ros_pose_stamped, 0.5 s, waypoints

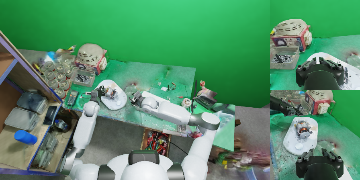R 582 35 121, 59 38 -71, 69 -69 20, 30. L 674 254 118, 86 -13 -50, -18 -98 -4, 11. Camera 3 36 1282, 48 -3 -88, -3 -100 1
right_pose: {position: {x: 0.5817, y: 0.0352, z: 0.1211}, orientation: {x: -0.839, y: -0.387, z: -0.378, w: 0.052}}
right_gripper: {position: 0.0303}
left_pose: {position: {x: 0.6741, y: 0.2544, z: 0.1184}, orientation: {x: 0.861, y: -0.086, z: 0.500, w: 0.027}}
left_gripper: {position: 0.0107}

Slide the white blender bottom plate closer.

right_pose: {position: {x: 0.6751, y: 0.0566, z: 0.0691}, orientation: {x: -0.743, y: -0.605, z: -0.285, w: 0.043}}
right_gripper: {position: 0.0298}
left_pose: {position: {x: 0.8059, y: 0.2358, z: 0.0659}, orientation: {x: 0.931, y: -0.126, z: 0.342, w: 0.014}}
left_gripper: {position: 0.0101}
